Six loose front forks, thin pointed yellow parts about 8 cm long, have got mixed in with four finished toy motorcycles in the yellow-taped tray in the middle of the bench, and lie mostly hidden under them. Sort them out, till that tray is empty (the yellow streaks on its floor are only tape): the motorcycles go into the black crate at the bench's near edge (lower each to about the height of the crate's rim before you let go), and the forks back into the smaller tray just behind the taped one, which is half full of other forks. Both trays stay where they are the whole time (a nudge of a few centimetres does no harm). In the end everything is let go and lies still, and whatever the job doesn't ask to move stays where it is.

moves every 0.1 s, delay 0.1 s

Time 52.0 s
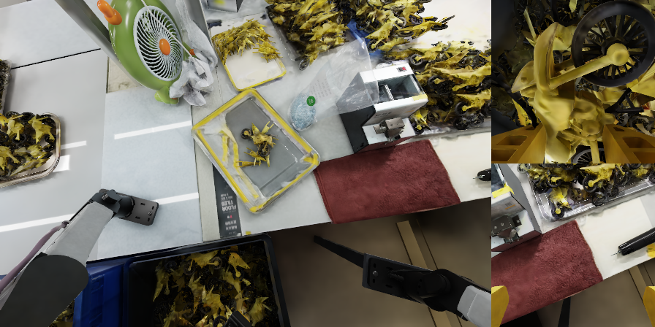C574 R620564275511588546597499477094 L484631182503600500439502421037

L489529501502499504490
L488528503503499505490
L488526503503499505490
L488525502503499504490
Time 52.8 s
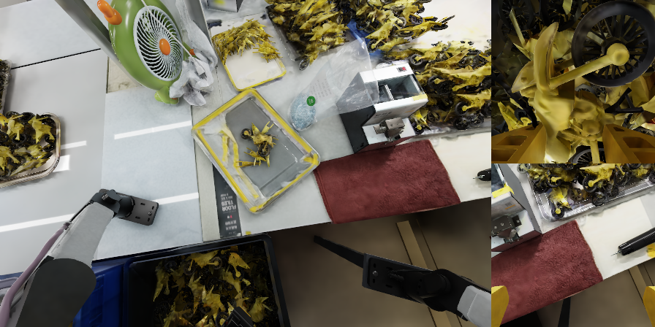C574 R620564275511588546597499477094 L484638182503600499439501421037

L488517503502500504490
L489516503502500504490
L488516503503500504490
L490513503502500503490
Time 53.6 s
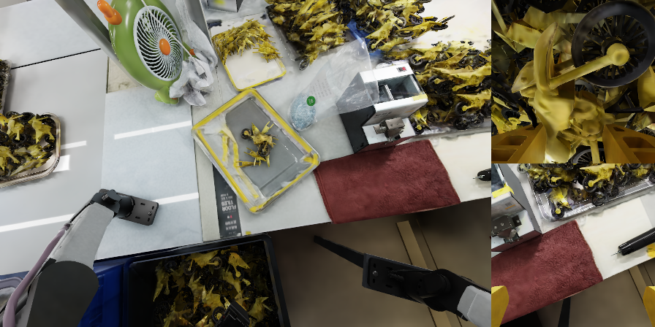C574 R620564275511588546597499477094 L481642182499600501439500421037

L500500500500499500540
L500500500500499500540
L500500500500500500531
hold
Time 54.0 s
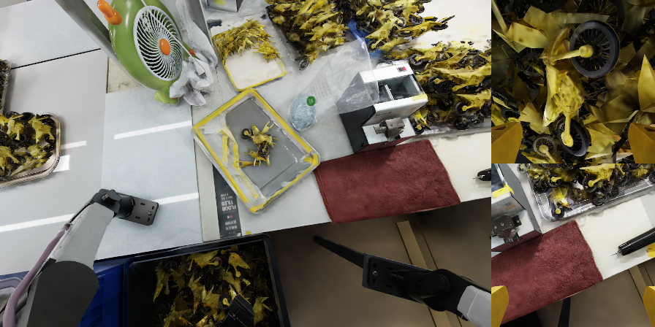C574 R620564275511588546597499477094 L481642182499600501440500420075

hold
hold
hold
L501485502
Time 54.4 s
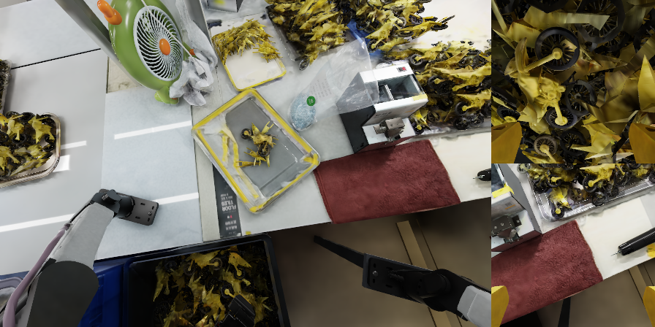C574 R620564275511588546597499477094 L481642183499600501440500420075

L501472504501502500500
L503458505
L511445501497503495500
L515439503496503492500
L516434508495504491500
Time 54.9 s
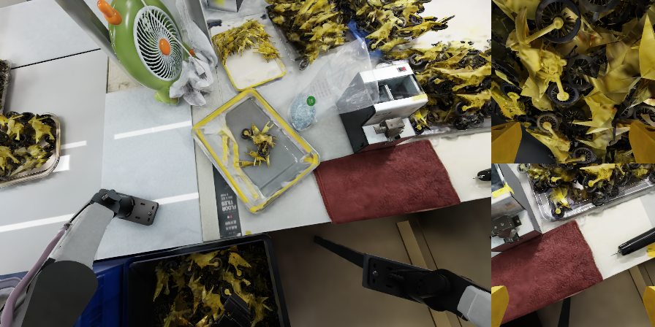C574 R620564275511588546597499477094 L477636185493600507439501421075

L518437517495504491500
L519443526495503491500
L518453534496503492500
L515460539498504492500
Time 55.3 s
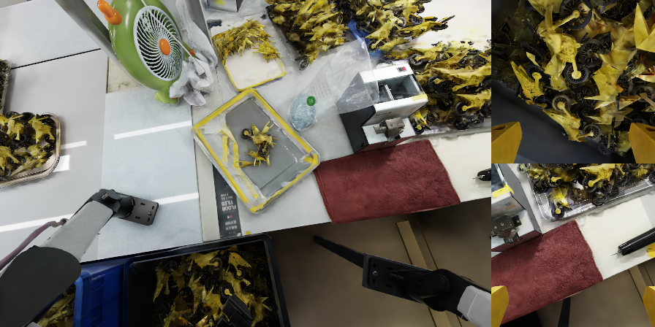C574 R620564275511588546597499477094 L481623191497600503438500422075

L510472545500505494500
L508480548501505495500
L507485549501505496500
L509485548501506495500
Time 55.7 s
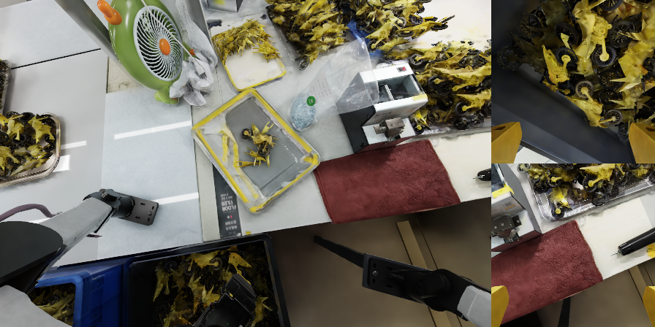C574 R620564275511588546597499477094 L482620203497600503437500423075

L509485547500506494500
L510485547501506494500
L509485548501506494500
L509486547501506494500
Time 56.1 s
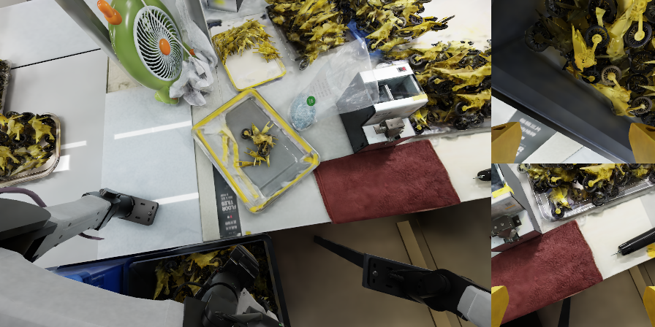C574 R620564275511588546597499477094 L484620219497600503435500424075

L508486547501506494500
L508487547501506494500
L507487548502507494500
L507487548502507494500
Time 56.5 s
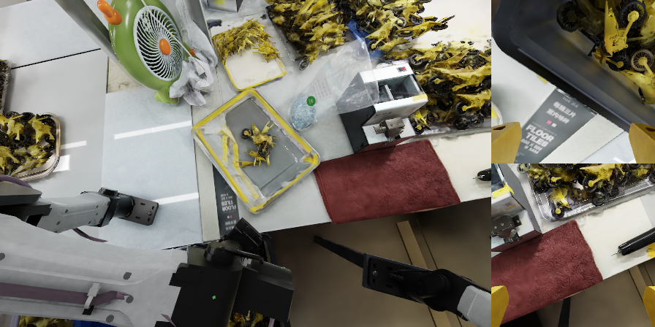C574 R620564275511588546597499477094 L485621233499600502433501425075

L507487547502507494500
L506487547502507495500
L506487547502506495500
L506488547503506495500
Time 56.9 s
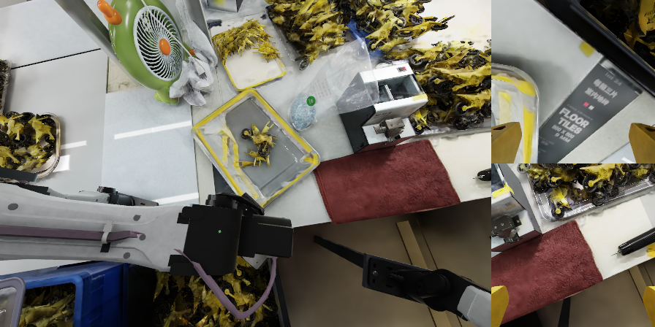C574 R620564275511588546597499477094 L487621246500600502432502427075

L506488547503506494500
L505488547503507495500
L504488547503507495500
L505489547503507495500
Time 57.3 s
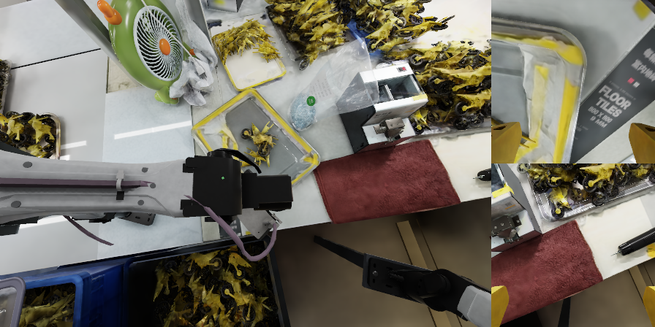C574 R620564275511588546597499477094 L488621261502600503430503429075

L506490547503507496500
L507490548503506496500
L510491548503506496500
L513491549503506496500
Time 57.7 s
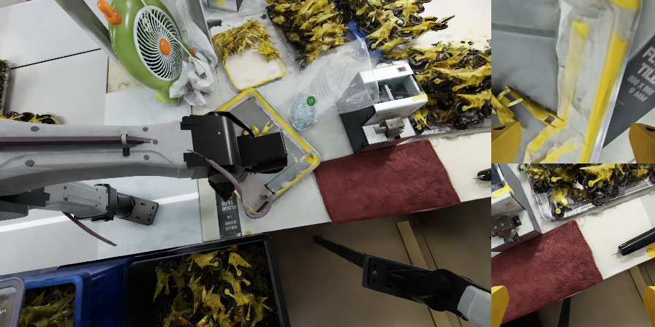C574 R620564275511588546597499477094 L488621275503600503428504431075

L513492548503507496500
L512492548503507496500
L511491548503506496500
L511491548503506496500
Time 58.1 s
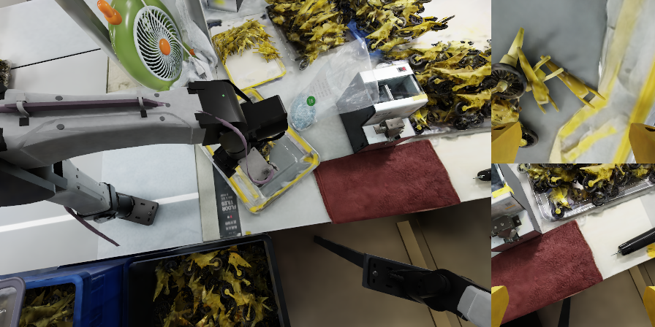C574 R620564275511588546597499477094 L490622288504600504426506432075

L509491533502505496500
L508491530502505497500
L508491529501505497500
L508491531501504497500
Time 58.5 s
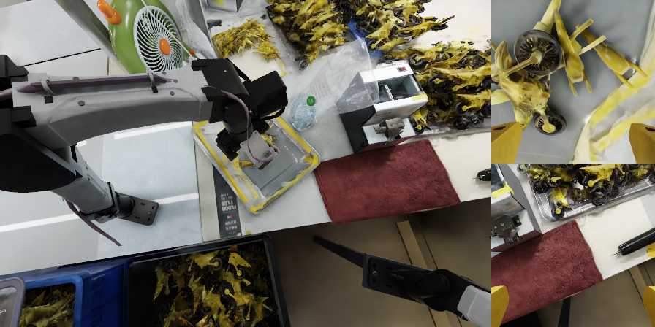C574 R620564275511588546597499477094 L492622298506600506425508435075

L505492524501503497500
L505491519501503497500
L505490517501503497500
L506490519501503497500
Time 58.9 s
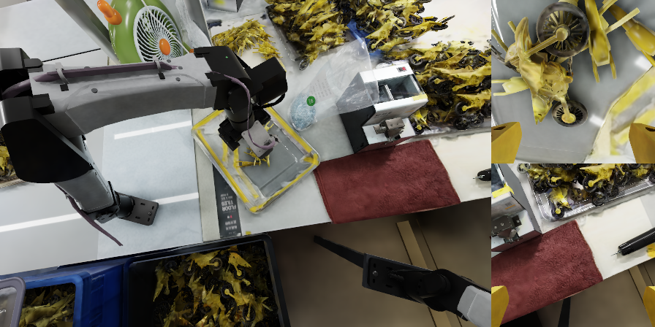C574 R620564275511588546597499477094 L493623305507600506423509436075

L504491518500502497500
L504492517500502498500
L504491515
L504491515501502497500
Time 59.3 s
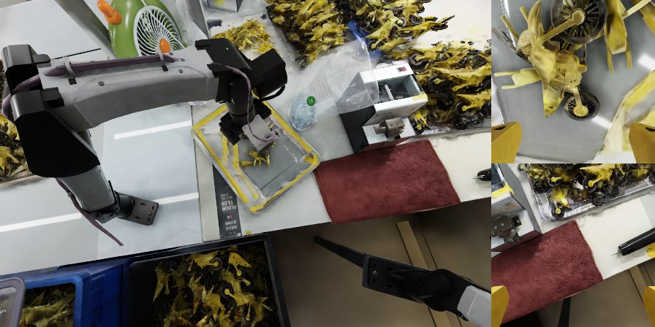C574 R620564275511588546597499477094 L493623309507600506423509437075

L504491515501502497500
L503491513
L503491510
L503491508
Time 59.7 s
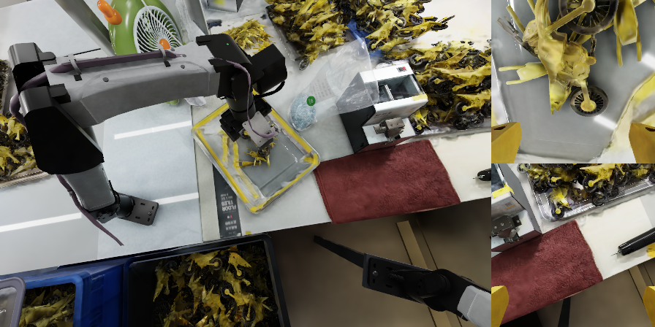C574 R620564275511588546597499477094 L493623310507600506422509438075

L504490507
L503490507
L504490507
L502493506
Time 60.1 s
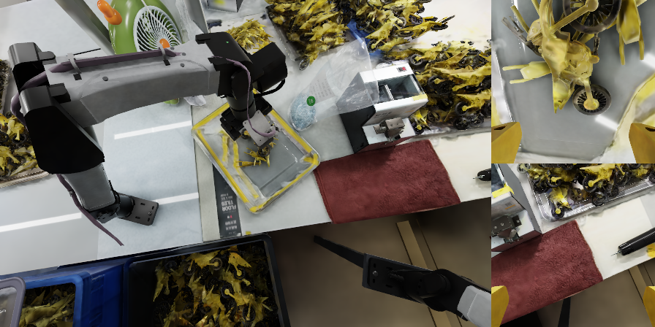C574 R620564275511588546597499477094 L494622311509599506422511438075

L501496504
L500498501
hold
hold
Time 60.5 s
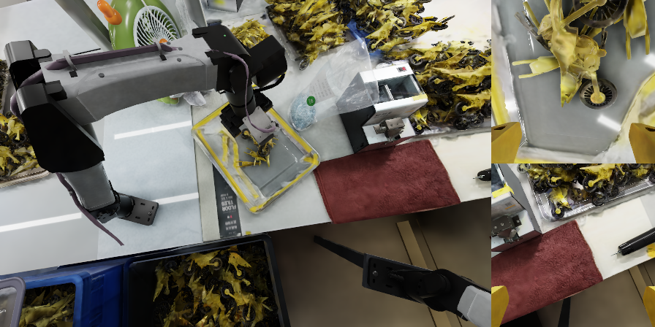C574 R620564275511588546597499477094 L494621312510599506422512439075

hold
L499512499498499503500
L499521499497499505500
L498523498497499505500
L497521498497499504500
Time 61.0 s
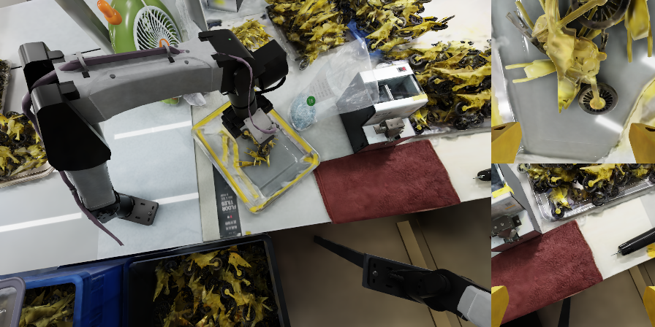C574 R620564275511588546597499477094 L494626312506600504422507438075

L498516498498499503500
L498516497498498504500
L497517497498498504500
L499514498498498503500
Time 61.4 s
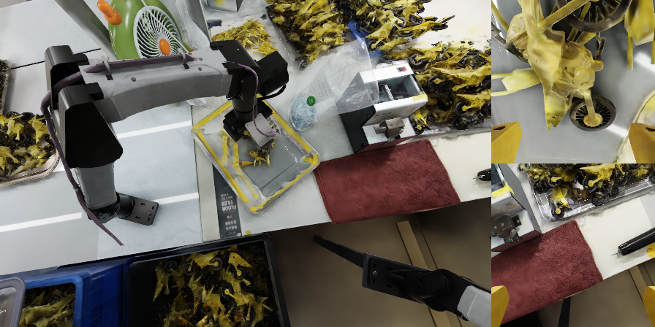C574 R620564275511588546597499477094 L493630312502600502421503438075

L500508499
L501507499
L500507499500499501500
L500509499499499502500
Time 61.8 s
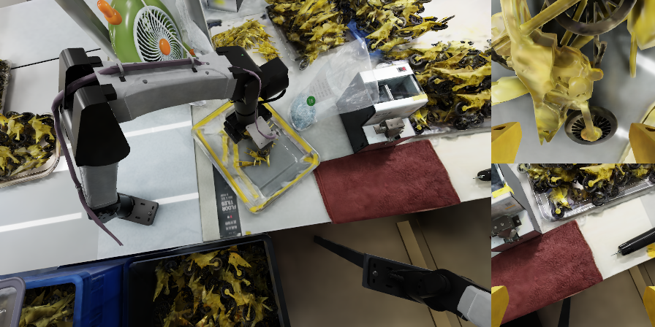C574 R620564275511588546597499477094 L493633311500600500421500438075

L499510498499499502500
L500507499
L500503499
L500502498
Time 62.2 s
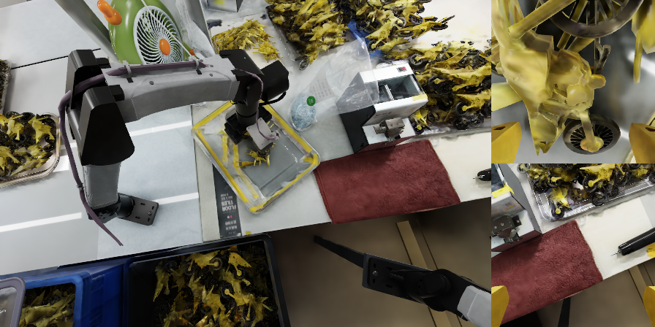C574 R620564275511588546597499477094 L493635311499600500421499438075

L499502498
L500502498
L499502498
L499502498
L499502498
L499502499
L499502499
L499502499
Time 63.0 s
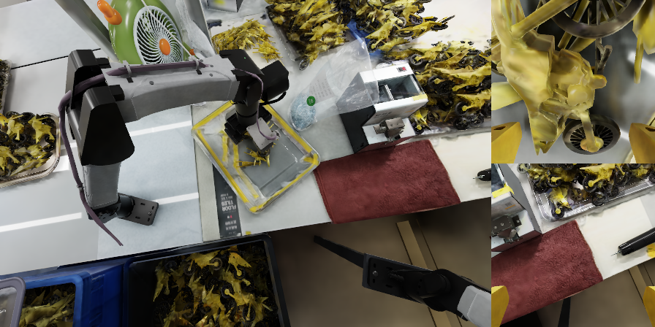C574 R620564275511588546597499477094 L493635311499600500422499437075

L498502499
L498502499
hold
hold
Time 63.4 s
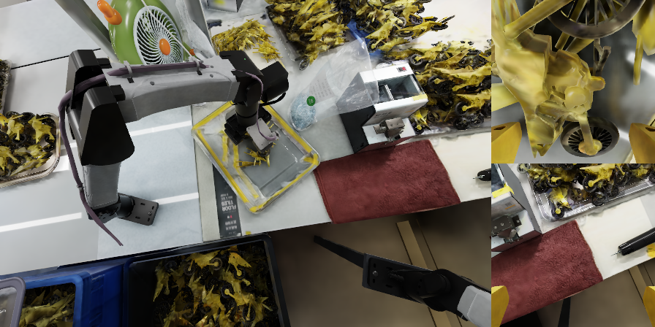C574 R620564275511588546597499477094 L493635311499600499422498437075

hold
L499500500500500501460
L499500500500500501460
L500500501500500500460
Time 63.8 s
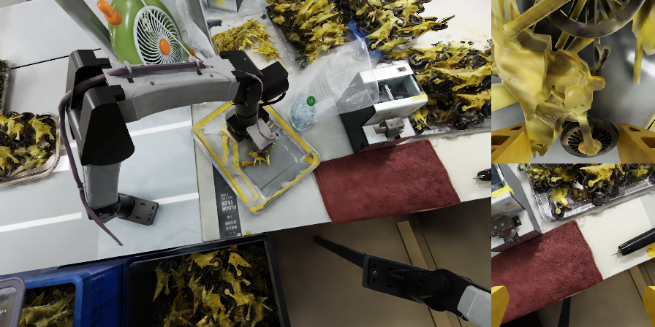C574 R620564275511588546597499477094 L493635311499600499422498437055

L500500501500500500460
L500500500500500500460
L505482503503500496490
L509463506505500492490
L514446509508500487490
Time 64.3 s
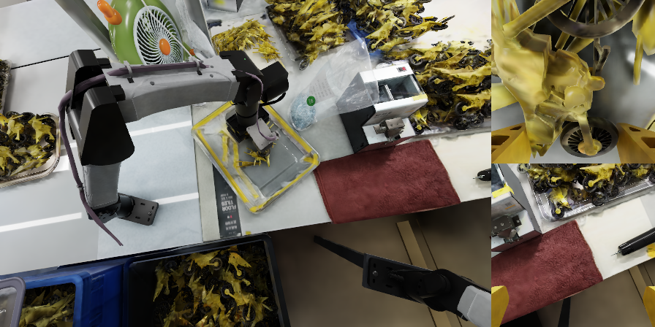C574 R620564275511588546597499477094 L493635311499600499422499437055

L520429513511500482490
L518435512510500484490
L514450509508500488490
L508469505505500493490
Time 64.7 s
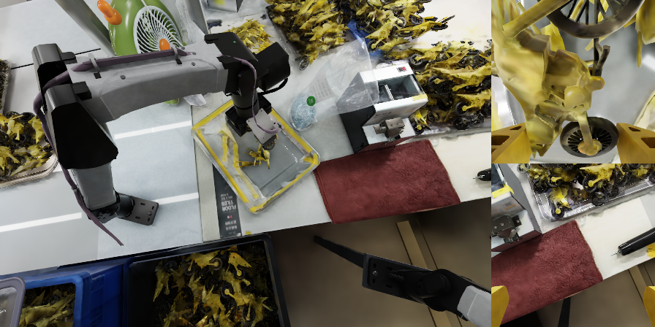C574 R620564275511588546597499477094 L496624313508600505423510438055

L506477504504500495490
L506478505504500495490
L506478505504499495490
L505479504503499495490
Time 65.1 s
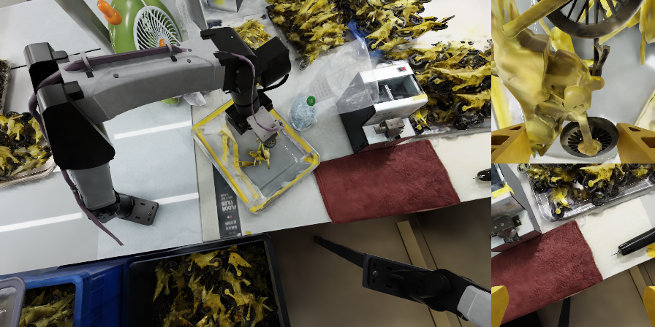C574 R620564275511588546597499477094 L497622314510599507423512438055

L503482503503500496490
L502488502502500497490
L500496501
hold
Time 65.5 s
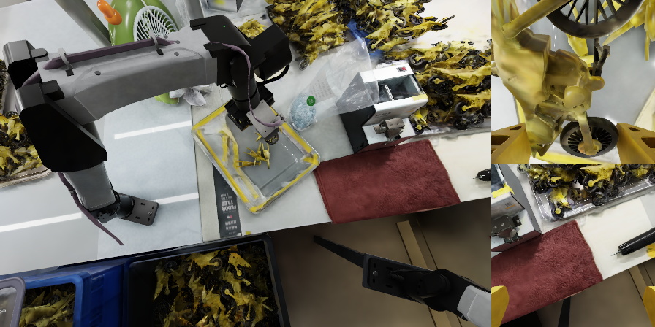C574 R620564275511588546597499477094 L498617314514599509424517438055

L499503499
L499503499
L499503499
L499503499
L499503499
L499503499
L499503499
L499503500
L499503500
L495502486
L491502472499500502490
L489501462
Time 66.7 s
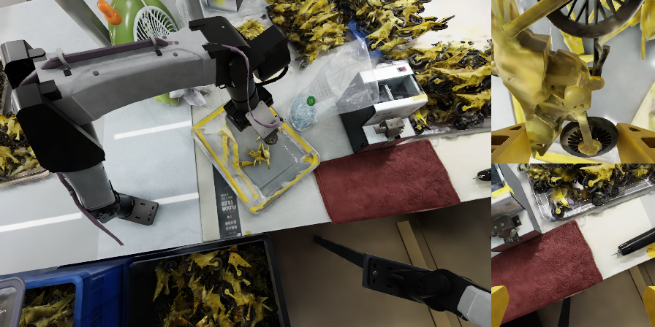C574 R620564275511588546597499477094 L495618311511599508423514437055

L493496457500500500490
L492496458
L491498460499498500490
L490500460
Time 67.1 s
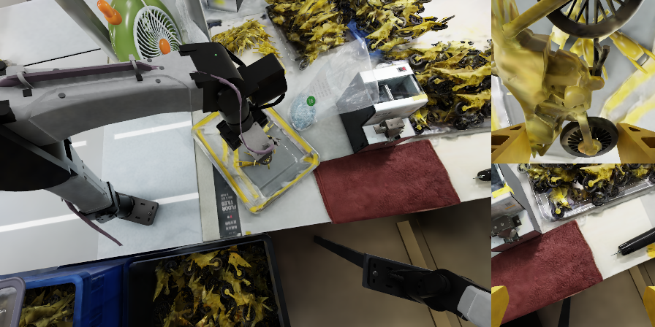C574 R620564275511588546597499477094 L492617297511599507422513439055

L490501460
L490500460500498500490
L490500460500498501490
L490500460
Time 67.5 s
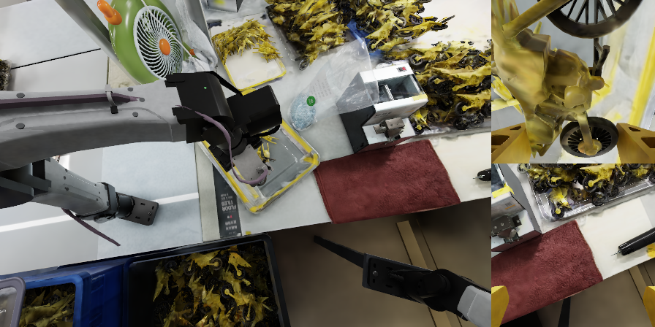C574 R620564275511588546597499477094 L488616284509599507422512439055

L489501460499497501490
L489501461499497501490
L488501461499497501490
L487502460499497501490
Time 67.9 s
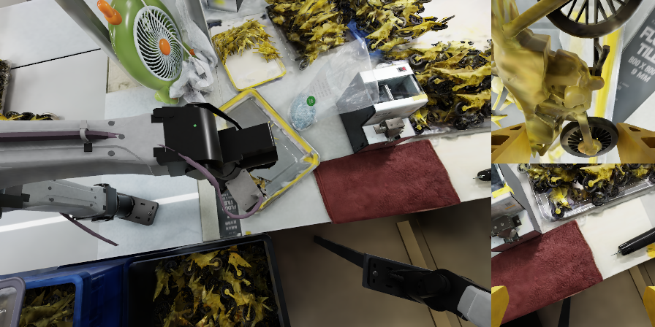C574 R620564275511588546597499477094 L486616272509599506421511439055

L486502459499497502490
L486502460499497502490
L486503460499497502490
L485503461499496502490
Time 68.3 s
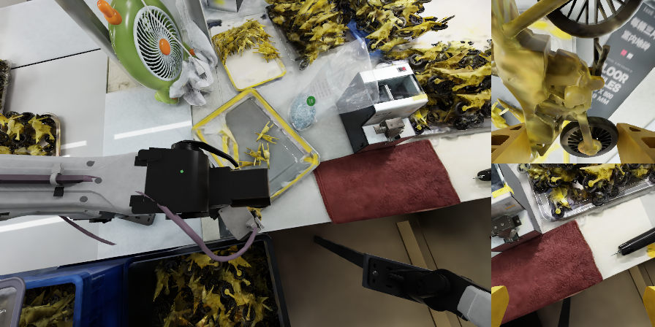C574 R620564275511588546597499477094 L483616256508600505421510440055

L485503461500496502490
L485502461500496502490
L484503461500496502490
L484503462499496502490
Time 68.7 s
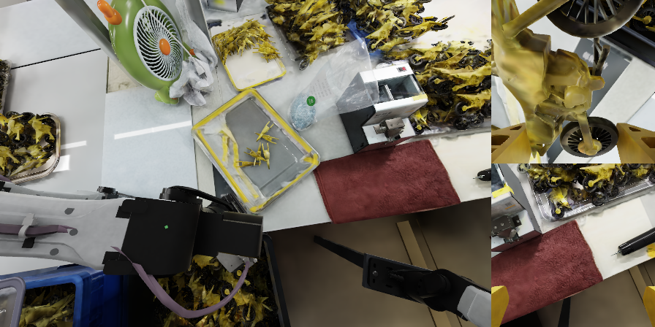C574 R620564275511588546597499477094 L479615242507600504421508440055

L485503462499496503490
L485503462500496503490
L486502461500496502490
L488502460499496501490
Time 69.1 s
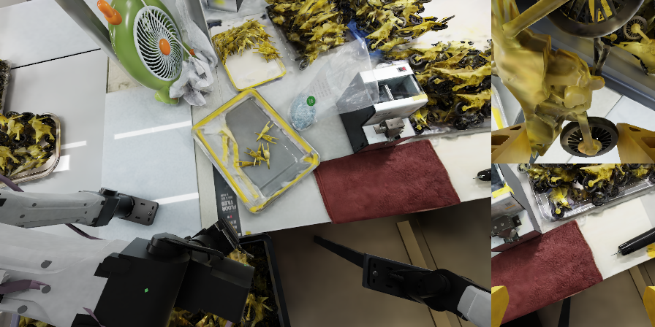C574 R620564275511588546597499477094 L474616229505600504421506440055

L490502460499496501490
L492504460499496502490
L493507459499496502490
L494514459499497502490
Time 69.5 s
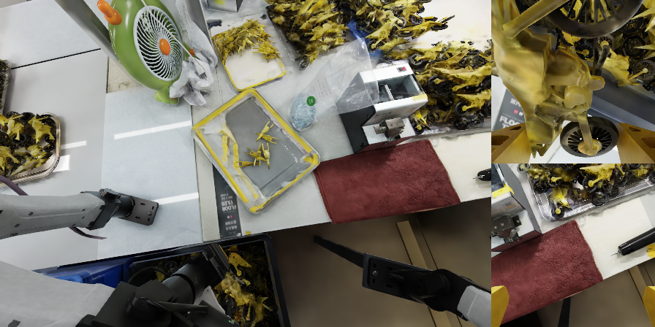C574 R620564275511588546597499477094 L470615218504600503421505439055

L493520460499497503490
L495527464499497503490
L498533466498497502490
L498536475498497502490
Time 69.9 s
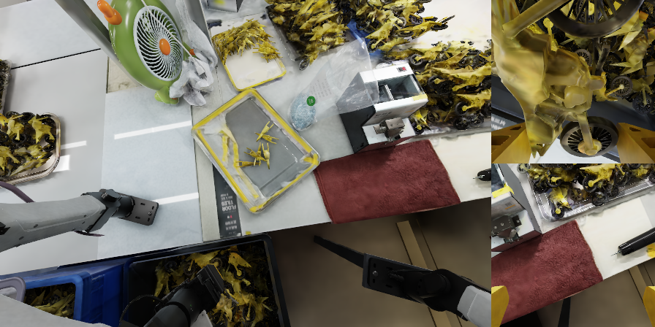C574 R620564275511588546597499477094 L467622206503600503421504439055

L495537484499497504490
L491537492500498505490
L491530495501499505490
L491527497501500505490
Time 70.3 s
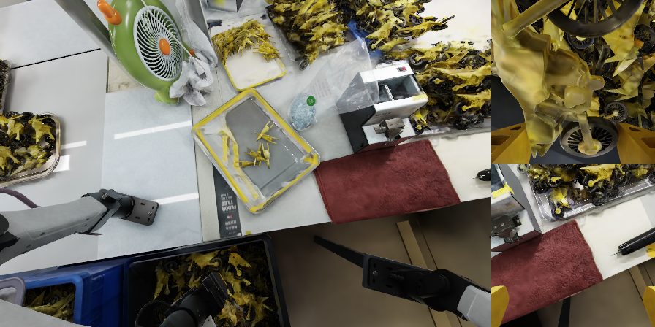C574 R620564275511588546597499477094 L467629202504600501422504437055

L493525497501500505490
L492526498501500505490
L492525498501500505490
L492524498501500505490
